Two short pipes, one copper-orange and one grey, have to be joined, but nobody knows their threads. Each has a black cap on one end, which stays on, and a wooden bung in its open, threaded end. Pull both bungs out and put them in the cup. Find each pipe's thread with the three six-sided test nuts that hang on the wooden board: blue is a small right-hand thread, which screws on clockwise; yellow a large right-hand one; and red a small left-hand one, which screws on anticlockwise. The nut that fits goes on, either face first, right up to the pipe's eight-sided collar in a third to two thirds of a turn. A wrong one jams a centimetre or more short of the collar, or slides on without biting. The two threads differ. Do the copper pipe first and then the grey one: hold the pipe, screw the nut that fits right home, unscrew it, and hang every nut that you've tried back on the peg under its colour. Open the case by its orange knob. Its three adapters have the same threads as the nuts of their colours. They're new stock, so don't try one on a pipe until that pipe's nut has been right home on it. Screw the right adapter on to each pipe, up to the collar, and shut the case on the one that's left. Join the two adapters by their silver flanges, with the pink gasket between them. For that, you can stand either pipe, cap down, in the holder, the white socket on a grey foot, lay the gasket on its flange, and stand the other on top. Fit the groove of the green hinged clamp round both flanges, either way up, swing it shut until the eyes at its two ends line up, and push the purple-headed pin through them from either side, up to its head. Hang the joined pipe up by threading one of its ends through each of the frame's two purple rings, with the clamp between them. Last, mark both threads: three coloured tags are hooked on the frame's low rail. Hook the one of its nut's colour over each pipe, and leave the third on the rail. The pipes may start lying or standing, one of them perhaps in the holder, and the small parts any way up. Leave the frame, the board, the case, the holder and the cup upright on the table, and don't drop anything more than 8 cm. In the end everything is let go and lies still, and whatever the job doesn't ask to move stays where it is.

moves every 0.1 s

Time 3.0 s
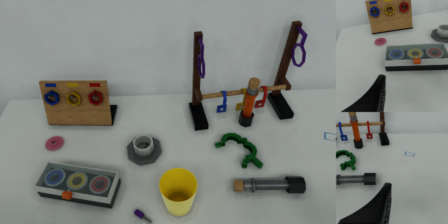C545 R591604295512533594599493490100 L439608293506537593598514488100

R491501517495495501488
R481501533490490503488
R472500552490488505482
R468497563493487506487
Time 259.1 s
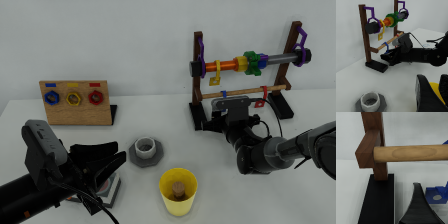C545 R533636390488527596599501512036 L479594322577517562562501422019

R499502499499499499495
hold
hold
hold
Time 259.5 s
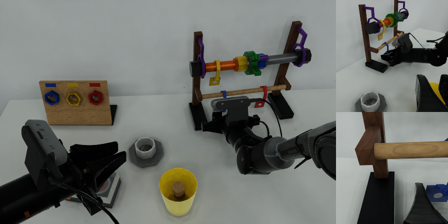C545 R533636390488528595599501512033 L479594322577517562562501422019

R500500500500500500484
R499500500500500500484
R499499500500500500492
R499499500500500500493
R499500500500500500493
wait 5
R499494499
R499489498
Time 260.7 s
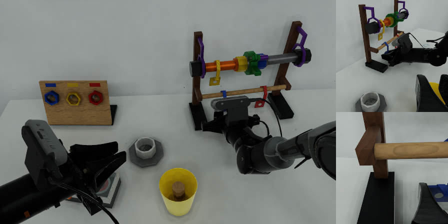C545 R533636390488528595599501512025 L479594322577517562562501422019

R500486493
R502484489
R503488481
R502493475
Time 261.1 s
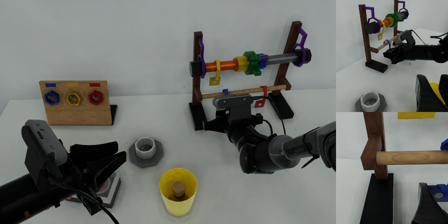C545 R534633387488529595599500512025 L479594322577517562562501422019

R522484474499499501490
R541475474496499501490
R557463484497500502504
R565459492497501503500
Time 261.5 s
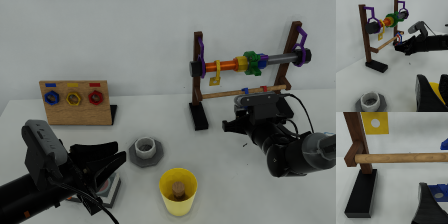C545 R547625380488532594599501512025 L479594322577517562562501422019

R558462500498501502490
R550466504
R536471508500499499504
R527474511501499499500
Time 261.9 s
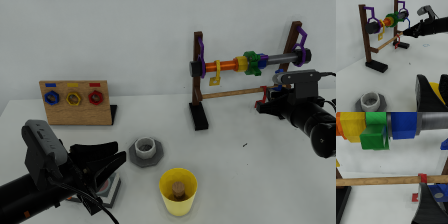C545 R563615383489534593599502511025 L479594322577517562562501422019

R517476512502499499490
R512478511503499499490
R506485506502499499504
R503490503
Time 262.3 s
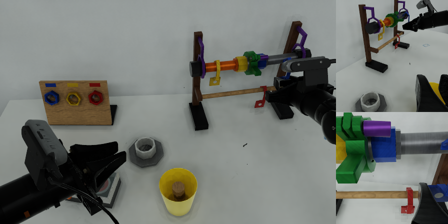C545 R566610386489533594599500512025 L479594322577517562562501422019

R501493500501500501490
R501494500
R501493500502500501504
R501493500
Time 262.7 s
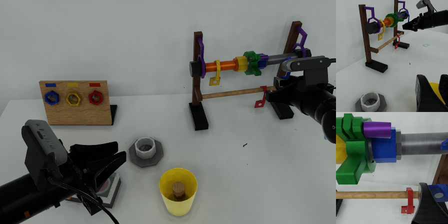C545 R566610386488533594599500512025 L479594322577517562562501422019

R501494500502500501490
R501496500
R501498500501500500504
hold
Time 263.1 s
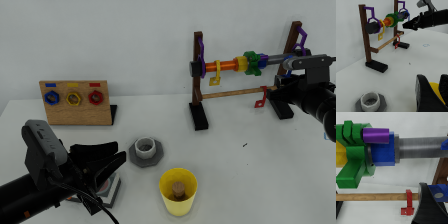C545 R567609386488532594599501512025 L479594322577517562562501422019

R500499500501500500490
hold
R500500500500500500504
hold
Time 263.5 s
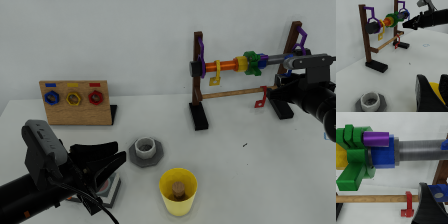C545 R567608386488531594599501512025 L479594322577517562562501422019

R500501499499500500490
R499500505
R499498511500500500504
R498498516
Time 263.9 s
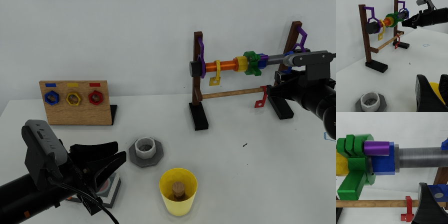C545 R567607387488530595599501512025 L479594322577517562562501422019

R498502518499500500490
R498509516497500499490
R498513514496500499504
R498513510497500500500
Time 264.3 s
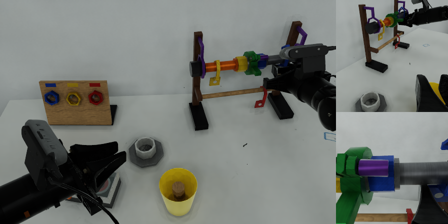C545 R566606393488529595599501512025 L479594322577517562562501422019

R499514507497500500490
R499515505
R499514504498500500504
R499514504
